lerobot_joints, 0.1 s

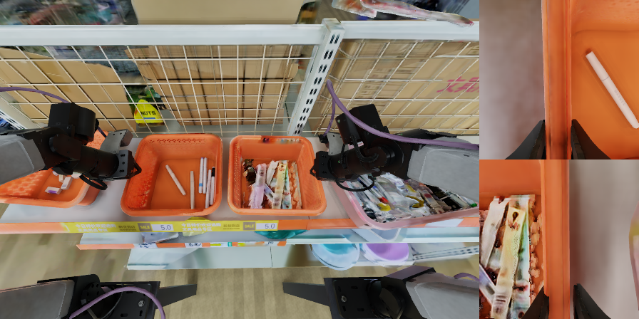R joints 15 82 47 -33 -5 20, 293 -214 91, 34 19 -92, -3 -98 -21, 15. L joints 5 84 49 -36 12 1, 306 301 89, 34 -18 -92, 0 -98 19, 15. Camera 40 10 562, 53 -1 -85, -2 -100 0
{"right_j1.pos": 15.3, "right_j2.pos": 82.1, "right_j3.pos": 47.0, "right_j4.pos": -33.2, "right_j5.pos": -5.2, "right_j6.pos": 20.0, "right_grip.pos": 17, "left_j1.pos": 5.1, "left_j2.pos": 84.1, "left_j3.pos": 48.6, "left_j4.pos": -35.6, "left_j5.pos": 12.1, "left_j6.pos": 1.2, "left_grip.pos": 17}

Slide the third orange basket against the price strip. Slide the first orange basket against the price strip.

{"right_j1.pos": 15.5, "right_j2.pos": 79.6, "right_j3.pos": 45.4, "right_j4.pos": -33.9, "right_j5.pos": -6.1, "right_j6.pos": 19.3, "right_grip.pos": 0, "left_j1.pos": 4.1, "left_j2.pos": 81.8, "left_j3.pos": 47.2, "left_j4.pos": -37.5, "left_j5.pos": 14.0, "left_j6.pos": 1.2, "left_grip.pos": 0}
